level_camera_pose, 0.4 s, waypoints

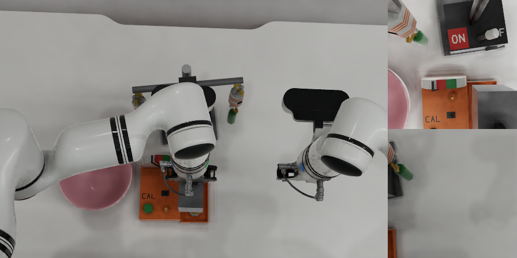R 188 894 199, 0 100 9, 100 0 -3, 37. L -5 905 196, 1 100 1, 100 -1 -4, 9. Camera 1057, 0 95 31, 100 0 0
R547723300500600509600500497037 L499726299501600501600499496009

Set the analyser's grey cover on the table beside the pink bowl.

R522733297500600504600500499038 L463715306500600500595500470000
